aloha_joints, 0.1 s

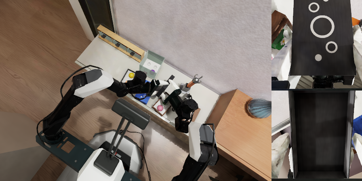R joints 21 114 -60 -63 33 94, 483 -72 110, 56 80 -19, -47 12 -87, 101. L joints -42 117 -79 -38 -5 -82, 462 -57 123, 56 -73 -39, 46 -11 88, 86. Camera 203 -33 888, 22 13 -97, 50 -87 0
[-0.725, 2.037, -1.381, -0.658, -0.094, -1.429, 0.85, 0.369, 1.984, -1.042, -1.099, 0.574, 1.641, 1.00]

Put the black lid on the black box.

[-0.725, 2.037, -1.381, -0.658, -0.094, -1.429, 0.75, 0.348, 1.954, -0.988, -1.120, 0.591, 1.637, 1.00]
